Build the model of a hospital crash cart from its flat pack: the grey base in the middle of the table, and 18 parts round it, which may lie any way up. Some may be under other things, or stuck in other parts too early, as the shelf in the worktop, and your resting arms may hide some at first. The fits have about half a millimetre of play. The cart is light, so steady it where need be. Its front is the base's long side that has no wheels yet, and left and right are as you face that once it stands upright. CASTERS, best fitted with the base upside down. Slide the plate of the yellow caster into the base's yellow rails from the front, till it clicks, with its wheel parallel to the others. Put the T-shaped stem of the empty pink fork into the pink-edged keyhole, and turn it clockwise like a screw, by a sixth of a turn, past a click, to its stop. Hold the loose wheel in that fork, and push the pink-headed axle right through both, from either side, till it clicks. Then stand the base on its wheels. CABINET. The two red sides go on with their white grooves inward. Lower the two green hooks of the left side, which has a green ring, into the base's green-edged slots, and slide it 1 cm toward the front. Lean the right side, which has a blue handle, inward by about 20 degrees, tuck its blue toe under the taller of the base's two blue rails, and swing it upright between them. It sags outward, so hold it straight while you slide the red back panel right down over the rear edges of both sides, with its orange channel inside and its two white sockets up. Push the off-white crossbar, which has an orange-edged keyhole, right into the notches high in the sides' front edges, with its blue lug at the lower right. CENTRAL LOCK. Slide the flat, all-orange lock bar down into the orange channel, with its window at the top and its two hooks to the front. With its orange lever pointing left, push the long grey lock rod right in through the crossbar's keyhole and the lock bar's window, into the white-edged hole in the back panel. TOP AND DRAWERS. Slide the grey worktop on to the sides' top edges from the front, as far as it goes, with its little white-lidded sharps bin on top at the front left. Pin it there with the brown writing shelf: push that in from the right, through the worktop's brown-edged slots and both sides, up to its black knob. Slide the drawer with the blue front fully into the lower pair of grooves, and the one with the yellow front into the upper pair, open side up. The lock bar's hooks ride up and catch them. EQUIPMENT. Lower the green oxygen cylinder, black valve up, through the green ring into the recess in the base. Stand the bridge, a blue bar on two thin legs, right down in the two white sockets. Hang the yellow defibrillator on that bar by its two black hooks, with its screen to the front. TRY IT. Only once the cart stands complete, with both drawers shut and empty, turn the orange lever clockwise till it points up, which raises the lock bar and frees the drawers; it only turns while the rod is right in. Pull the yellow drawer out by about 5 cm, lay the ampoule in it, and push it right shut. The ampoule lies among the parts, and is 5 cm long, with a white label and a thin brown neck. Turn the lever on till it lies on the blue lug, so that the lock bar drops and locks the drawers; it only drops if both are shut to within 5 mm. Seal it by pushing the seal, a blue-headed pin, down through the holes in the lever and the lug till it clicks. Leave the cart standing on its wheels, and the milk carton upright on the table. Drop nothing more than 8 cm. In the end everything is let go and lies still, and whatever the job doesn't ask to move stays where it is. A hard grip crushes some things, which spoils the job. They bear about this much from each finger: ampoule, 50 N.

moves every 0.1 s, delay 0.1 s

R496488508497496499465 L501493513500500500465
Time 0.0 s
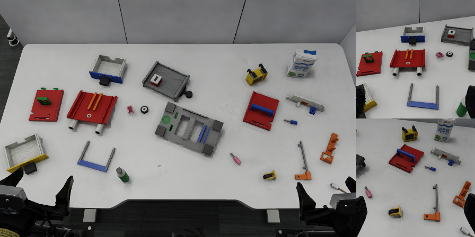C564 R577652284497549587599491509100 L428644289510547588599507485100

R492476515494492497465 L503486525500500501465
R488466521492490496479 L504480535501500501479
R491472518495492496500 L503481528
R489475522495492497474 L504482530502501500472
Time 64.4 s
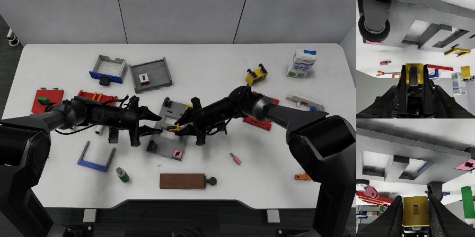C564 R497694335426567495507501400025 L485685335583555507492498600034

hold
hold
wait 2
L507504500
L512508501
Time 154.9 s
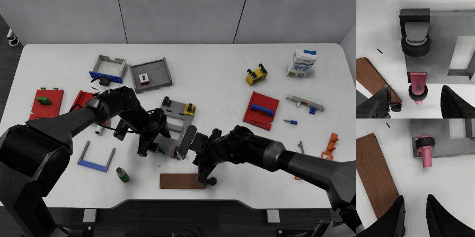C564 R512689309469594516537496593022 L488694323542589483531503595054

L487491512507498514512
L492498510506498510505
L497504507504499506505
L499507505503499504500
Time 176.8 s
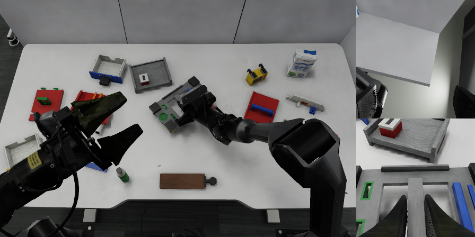C564 R501697361447553567579500562016 L480597302580497559481404520075

R499496502
R499498501
hold
hold
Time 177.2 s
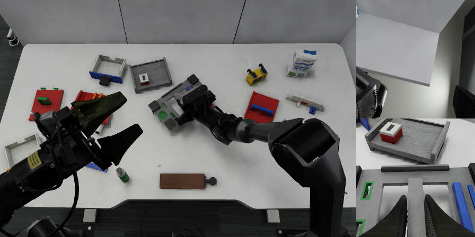C564 R501696362446550568579500562016 L480597302580497559481404520075

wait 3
R500502499
R500504499
R500505499
R500505499
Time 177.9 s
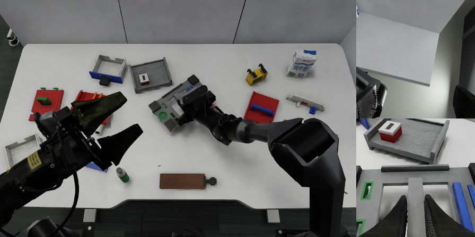C564 R501697362447550568579500562016 L480597302580497559481404520075

R499505499
R499505500
R500504500
R500504499
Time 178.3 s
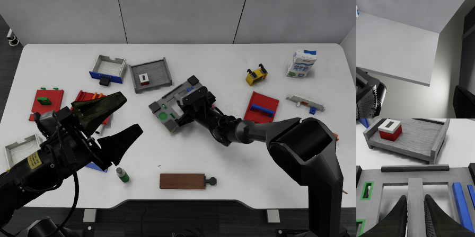C564 R501698362446550568579500562016 L480597302580497559481404520075

R500504499
R500504499
R500504499
R500504498
R500504499
R500503499
R500503499
R500503499
R500503499
R501503499
R500500500
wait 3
R500500500500500500519
R500500500500500500519
R500500500500500500515
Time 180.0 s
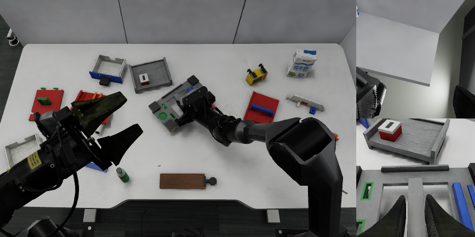C564 R501698362446549568579500562025 L480597302580497559481404520075

hold
hold
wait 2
R506494493 L496506513502495505491
R513489486 L492513527504490510491
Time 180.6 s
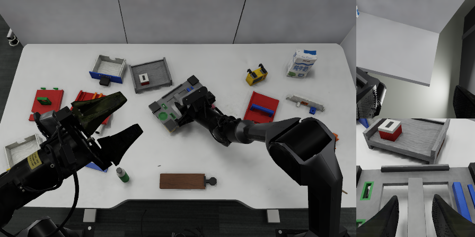C564 R501698362446550568579500562033 L480597302580497559482404520073

R512490486 L492512525504490509494
R513487493500501498500 L489513529506489511489
R516484502499503496500 L486514532506488513489
R514487503499503496500 L488512527505490511494
